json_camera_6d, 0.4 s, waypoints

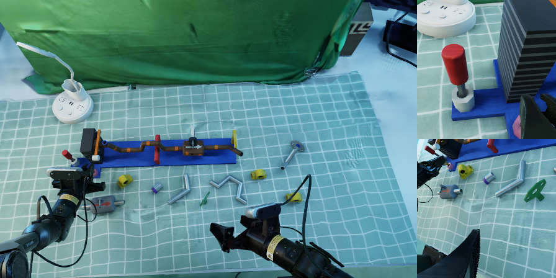R 55 212 719, -65 -17 74, 75 1 66, 100. L -365 89 882, 5 -58 82, 100 6 -1, 11. Camera 902, 2 -43 -90
{"right": {"position": [0.055, 0.212, 0.719], "rotation": [0.118, -0.986, -0.118, 0.754, 0.011, 0.657], "gripper": 0.100}, "left": {"position": [-0.365, 0.089, 0.882], "rotation": [0.046, -0.814, -0.579, 0.998, 0.065, -0.013], "gripper": 0.011}}

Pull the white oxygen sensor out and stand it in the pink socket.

{"right": {"position": [0.054, 0.212, 0.719], "rotation": [0.118, -0.985, -0.124, 0.755, 0.008, 0.655], "gripper": 0.100}, "left": {"position": [-0.366, 0.091, 0.885], "rotation": [0.045, -0.809, -0.586, 0.998, 0.065, -0.013], "gripper": 0.000}}
